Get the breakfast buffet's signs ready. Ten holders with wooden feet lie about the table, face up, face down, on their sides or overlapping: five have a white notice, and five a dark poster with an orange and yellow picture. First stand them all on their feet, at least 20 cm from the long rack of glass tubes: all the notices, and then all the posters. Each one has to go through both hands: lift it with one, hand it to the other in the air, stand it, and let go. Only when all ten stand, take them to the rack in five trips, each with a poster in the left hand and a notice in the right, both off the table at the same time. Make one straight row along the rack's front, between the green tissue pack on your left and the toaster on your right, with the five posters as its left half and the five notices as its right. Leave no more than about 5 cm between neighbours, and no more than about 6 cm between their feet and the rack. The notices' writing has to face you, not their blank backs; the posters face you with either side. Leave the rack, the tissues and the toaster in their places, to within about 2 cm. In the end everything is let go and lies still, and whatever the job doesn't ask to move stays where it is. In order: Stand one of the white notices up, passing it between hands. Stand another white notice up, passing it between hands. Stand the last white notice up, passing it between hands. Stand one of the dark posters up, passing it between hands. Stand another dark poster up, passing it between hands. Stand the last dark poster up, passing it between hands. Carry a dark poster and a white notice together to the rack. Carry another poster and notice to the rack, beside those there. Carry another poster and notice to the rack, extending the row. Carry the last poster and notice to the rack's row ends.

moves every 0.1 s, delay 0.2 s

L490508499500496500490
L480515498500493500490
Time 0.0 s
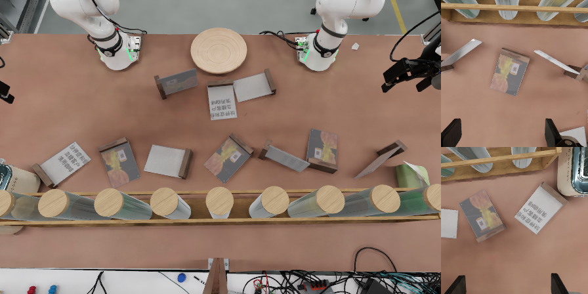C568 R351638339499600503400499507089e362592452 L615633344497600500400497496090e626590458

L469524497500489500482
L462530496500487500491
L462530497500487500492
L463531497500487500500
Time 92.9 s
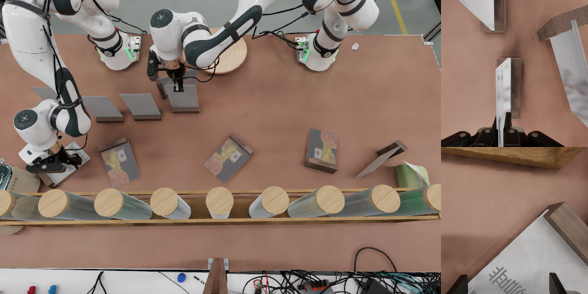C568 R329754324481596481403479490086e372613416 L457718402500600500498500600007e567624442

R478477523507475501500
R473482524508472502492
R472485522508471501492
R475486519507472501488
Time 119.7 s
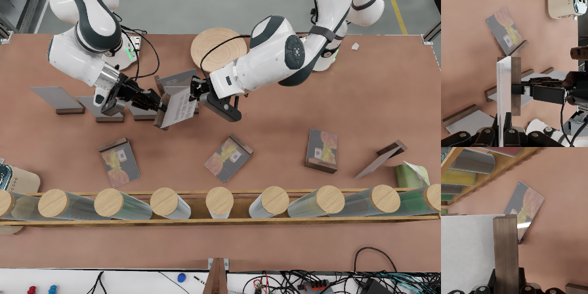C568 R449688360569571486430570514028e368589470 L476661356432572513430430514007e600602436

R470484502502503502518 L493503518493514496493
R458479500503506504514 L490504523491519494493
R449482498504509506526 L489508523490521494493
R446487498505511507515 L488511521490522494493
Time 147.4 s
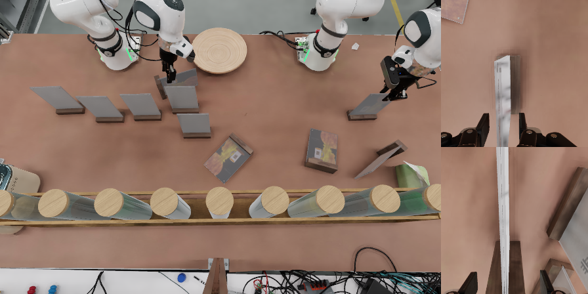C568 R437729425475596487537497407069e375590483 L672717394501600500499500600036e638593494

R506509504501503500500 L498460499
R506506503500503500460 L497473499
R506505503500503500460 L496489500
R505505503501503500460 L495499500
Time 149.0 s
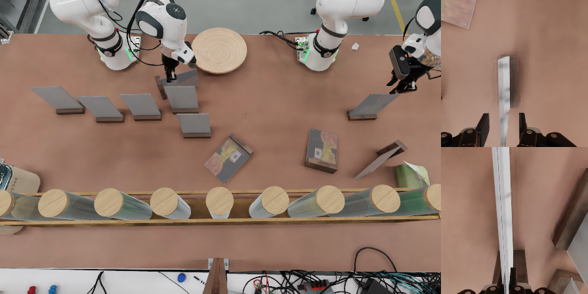C568 R438735426475596490534499406007e378590475 L671705395500600500498500600036e637595502

R503467501501500499493 L497463498500502504526
R510449501501501497493 L493445499500503506536
R518432499500502494493 L490432500500504507524
R527419496499502489493 L484428501500505507513
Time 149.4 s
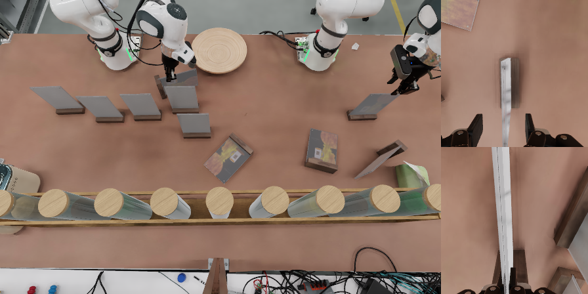C568 R438734426473596492533501405007e378590476 L671702394498600501498499600056e637595502

R520432498498501490493 L485446502499504506500
R523431499499501488493 L481449502499504506500
R529432499500502485493 L476451502500504507500
R538429498501504482493 L469446503501504508500
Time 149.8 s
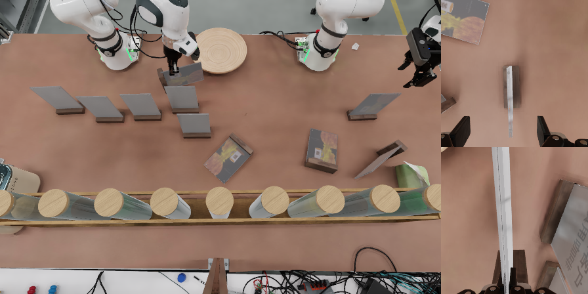C568 R445718424478597493528499404007e374590482 L668685392492600501501499600075e637597505

R548427494502505480493 L464443501501505507500
R553428493502505479493 L461442501500504507500
R558433493502504479493 L457446501500504507500
R561438493502504479493 L454450502501503507500
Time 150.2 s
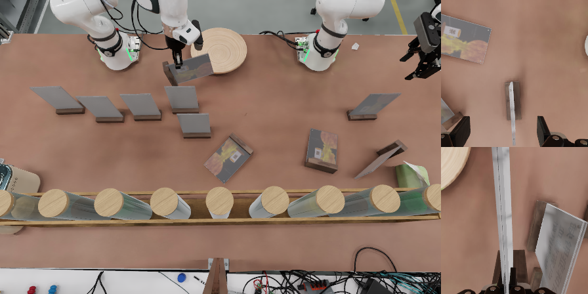C568 R456703421491599493521495402007e370590487 L659671392485599502505499600075e638597507

R559447493502504480493 L456458503501502507500
R558456493503505481493 L460464503501501506500
R557463491503505482493 L464469504501501505500
R557468490504505483493 L465473504501500505500
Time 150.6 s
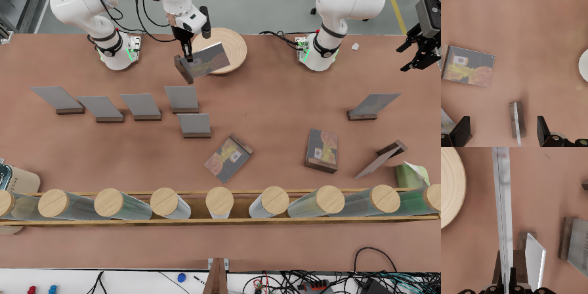C568 R471689417506600493515492402007e370590485 L645659390478598503509500600075e639597506

R557470489504505483493 L465474504502500505500
R558470489503505483493 L465475504502500505500
R559470488503504483493 L464477504502501505500
R559470489503504483493 L464478503502501505500
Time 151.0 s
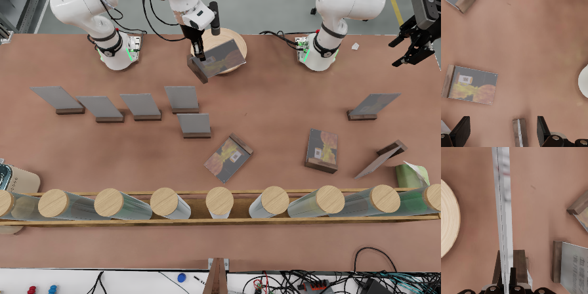C568 R484684413518598493509491401007e374590479 L634652389473596503511500599075e640597505

R560470490503504483493 L463479502502501504500
R560470489502505482493 L463481501502500504500
R560471489502505482493 L463482501503500504500
R559471488502505483493 L463483500503501504500
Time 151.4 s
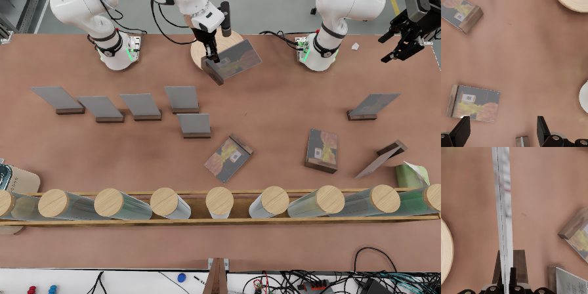C568 R498680408529595493503492400007e378590471 L621647389468595503514501599075e641597505

R558472488502505483493 L464485499503501504500
R559473486501504483493 L464485498503501504500
R559473485501504484493 L463486497503500504500
R545476490500503488493 L475489498502500503500
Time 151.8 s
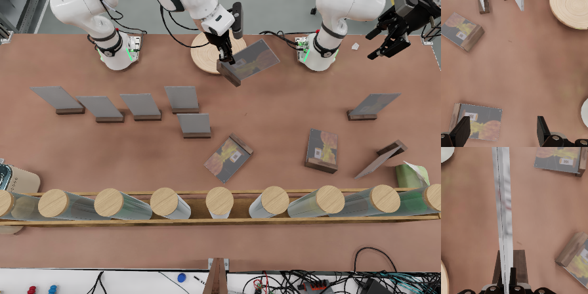C568 R512678404541591493496494400007e383592463 L609643388463593505516501599075e641596503

R545476489499503488493 L475489497502500503500
R547475487498504487493 L472489496501500503500
R552474485498504485493 L466488495501499504500
R542475489498503488493 L475490496
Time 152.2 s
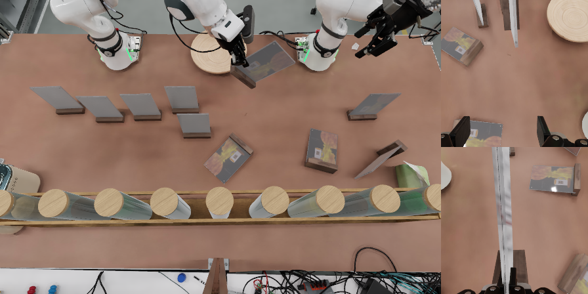C568 R524677400549587493491497400007e388595455 L599641388459591507518500598075e641595501

R542477488498503488493 L476491496501499502500
R540477487498503488493 L478492496501499502500
R540475486498503488493 L478491496501499502500
R537475488498503489493 L480492496501499502500
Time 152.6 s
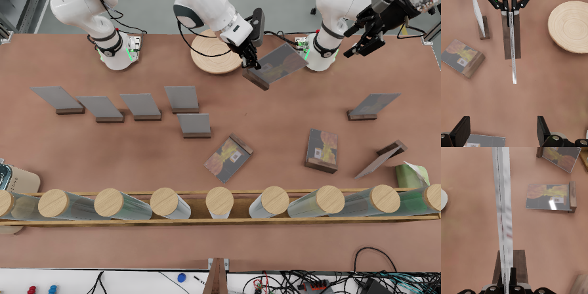C568 R535676397557582492487499401007e392598449 L590640387456590508519501598075e641595499

R529475490497502491493 L486492497
R526475491497502491493 L489493497501499501500
R522475492497502492493 L491493497
R520474493496502492493 L491493497501499501500
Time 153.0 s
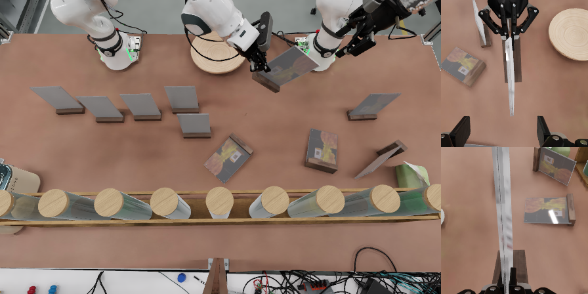C568 R543676394562578491484501401007e397602444 L584639387455589509520501598075e640594497

R519474493496502493493 L491493497
R518474494496502493493 L492493498
R517474494496501493493 L492493498501499501500
R517474494496501493493 L493493498
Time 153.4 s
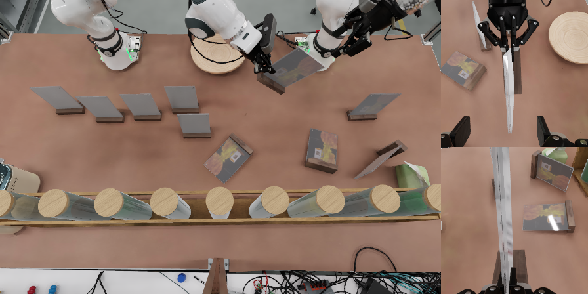C568 R547676393565576490482502402007e399604442 L581639386454588509521501598075e640594496

R515475494496501494493 L495493498
R512475495496501494493 L497494498
R510475496496501495493 L499494498
R508474497496500495493 L500494498
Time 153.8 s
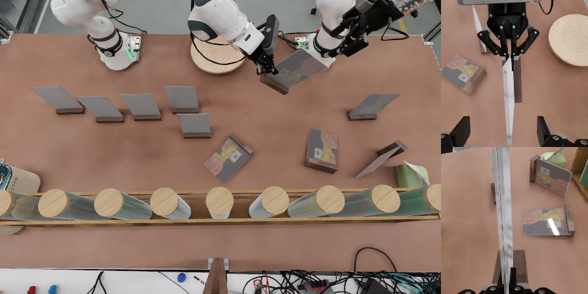C568 R549676392566574489481503402007e400605441 L579639386453588510521501598075e640593495

R507474498496500496493 L500494498
R507473498496500496493 L500494499
R505477498497500497493 L500494499
R502484499497500498493 L502496499
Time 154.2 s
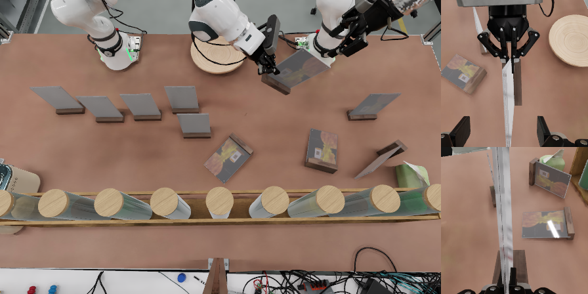C568 R551675391568573488480502402007e401605441 L579638386453588509521501598075e640593495

R498491500 L503499499
R495497500 L504501500
R494500501 L503502501
R494501501 L502501501
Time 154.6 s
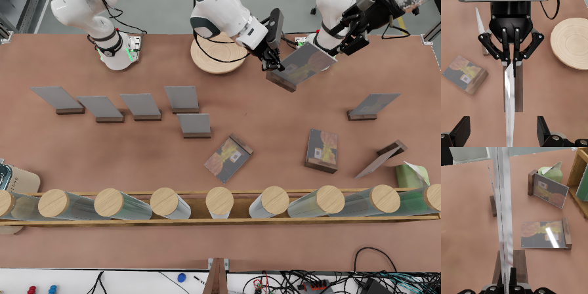C568 R553670391570570487480501402007e401605442 L578637386452587509519500598075e641593494

R494502502 L502501502
R494503502 L502501502
R496502502 L502501502
R497501501 L502501501
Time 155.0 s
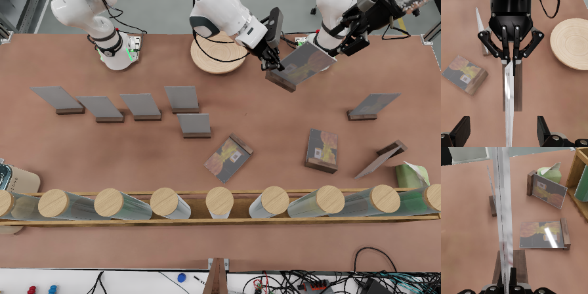C568 R553670391570570486480500402007e401605442 L578637386452587509519500598075e641593494

L502500501
L502500501
L502500500
hold
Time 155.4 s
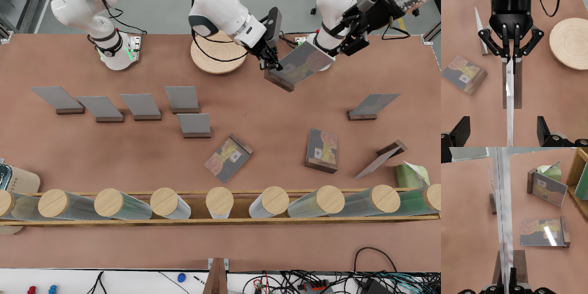C568 R552670391569571486480500402007e401604443 L578637386452587510520500598075e641593494

hold
hold
hold
hold
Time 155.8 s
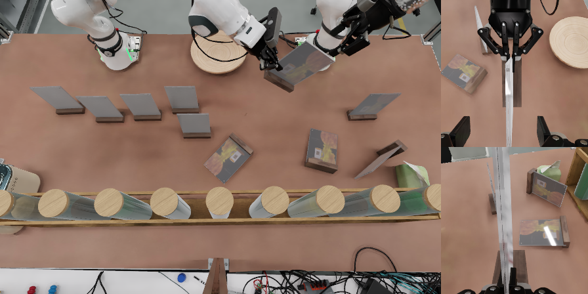C568 R551670391569571486480500402007e400604443 L579637386453588510520500598075e641593494

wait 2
L494514502500500500493
L487527504499500500493
L481540505499500501486
L477549506499500501492
L482538506499500502460
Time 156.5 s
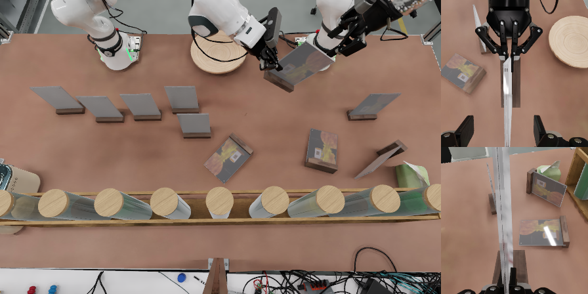C568 R551670391569571486480500402007e400604443 L578640386454588510520499598068e641593494

L489523505498500503460
L494509503498499504460
L496501502498499504460
L496499502498499504472
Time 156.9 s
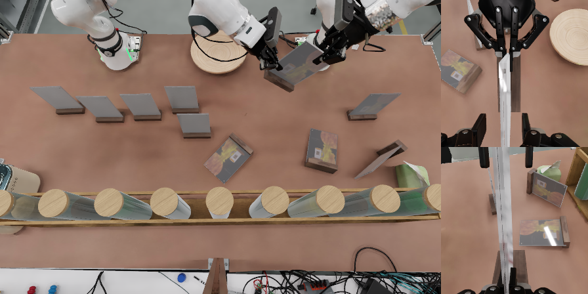C568 R551670391569571486480500402007e400604443 L574651387456589511520498598035e640593494

L496499502498499504484
L496500502498499504493
L496500502498500504493
L496499502499500503493
